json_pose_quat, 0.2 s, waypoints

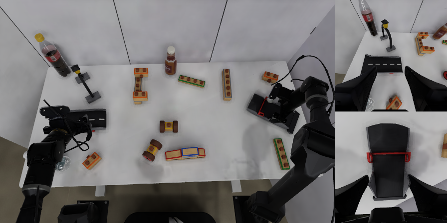R 379 -470 42, 8 8 -99, 83 -56 2, 99. L 300 330 182, 73 6 -69, 8 -100 -1, 68. Camera 2 13 852, 43 -1 -90, -2 -100 0
{"right": {"position": [0.379, -0.470, 0.042], "rotation": [0.017, -0.880, -0.471, -0.052], "gripper": 0.099}, "left": {"position": [0.300, 0.330, 0.182], "rotation": [0.018, -0.917, -0.034, -0.396], "gripper": 0.068}}

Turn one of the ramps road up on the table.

{"right": {"position": [0.382, -0.471, 0.034], "rotation": [0.011, -0.879, -0.473, -0.054], "gripper": 0.100}, "left": {"position": [0.299, 0.330, 0.181], "rotation": [0.016, -0.917, -0.033, -0.396]}}
